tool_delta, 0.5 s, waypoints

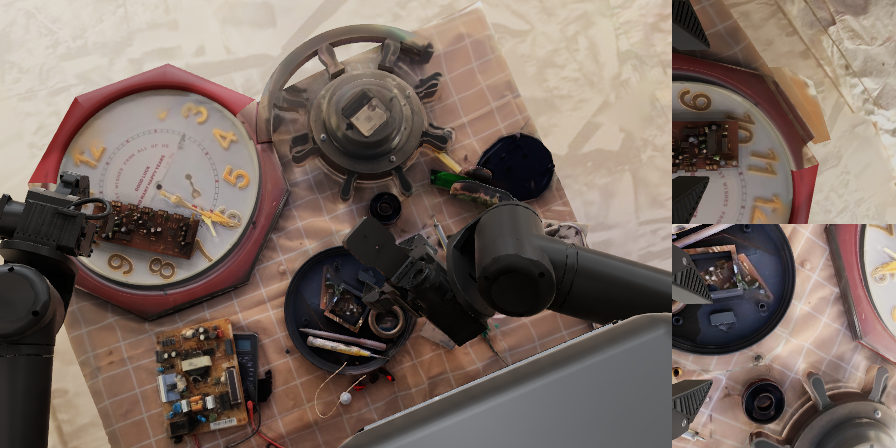R 82 914 105, -19 96 22, 65 -5 76, 72. L -394 867 148, -24 97 5, 21 0 98, 108. Camera 992, 0 98 19, 100 0 0

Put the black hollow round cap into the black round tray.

R535550520478508568507 L500500500500500500500
